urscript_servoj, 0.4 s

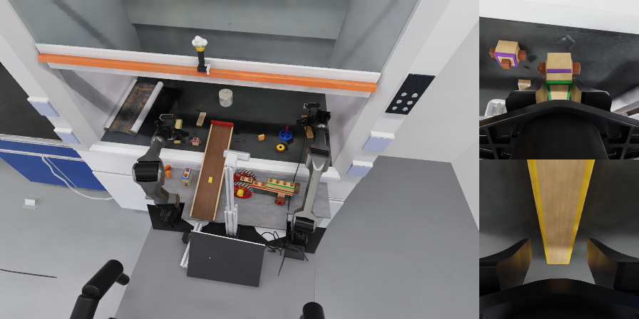R joints -4 139 -126 16 49 -27, 612 -303 27, 57 16 -80, -27 96 0, 58. L joints 12 77 -50 -2 32 3, 339 362 92, 59 10 -80, -17 99 0, 31. Camera -461 -101 1108, 57 10 -82, 17 -98 1
servoj([-0.0673, 2.4312, -2.2017, 0.2794, 0.8628, -0.4709]) # right
rq_move(84) # right
servoj([0.2130, 1.3430, -0.8794, -0.0422, 0.5660, 0.0568]) # left
rq_move(162) # left

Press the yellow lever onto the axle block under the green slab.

servoj([-0.0645, 2.4540, -2.2192, 0.2705, 0.8563, -0.4565]) # right
rq_move(209) # right
rq_move(209) # left
